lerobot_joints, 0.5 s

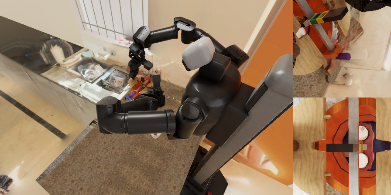R joints -109 -14 113 -64 6 -42 64, 553 -35 235, 20 1 -98, -5 100 0, 18. L joints 82 135 54 -142 90 -5 54, 378 -42 223, 65 -57 -50, -66 -75 -1, 18. Camera -93 565 987, 43 -50 -75, -76 -65 0
{"right_j1.pos": -109.4, "right_j2.pos": -14.1, "right_j3.pos": 113.1, "right_j4.pos": -64.3, "right_j5.pos": 5.6, "right_j6.pos": -42.5, "right_j7.pos": 63.9, "right_grip.pos": 19, "left_j1.pos": 81.8, "left_j2.pos": 134.7, "left_j3.pos": 53.8, "left_j4.pos": -141.7, "left_j5.pos": 90.3, "left_j6.pos": -5.3, "left_j7.pos": 54.1, "left_grip.pos": 19}

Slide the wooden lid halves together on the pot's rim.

{"right_j1.pos": -108.0, "right_j2.pos": -16.2, "right_j3.pos": 111.7, "right_j4.pos": -68.5, "right_j5.pos": 7.1, "right_j6.pos": -39.7, "right_j7.pos": 64.4, "right_grip.pos": 0, "left_j1.pos": 81.9, "left_j2.pos": 134.6, "left_j3.pos": 53.7, "left_j4.pos": -141.6, "left_j5.pos": 90.3, "left_j6.pos": -5.4, "left_j7.pos": 53.8, "left_grip.pos": 0}
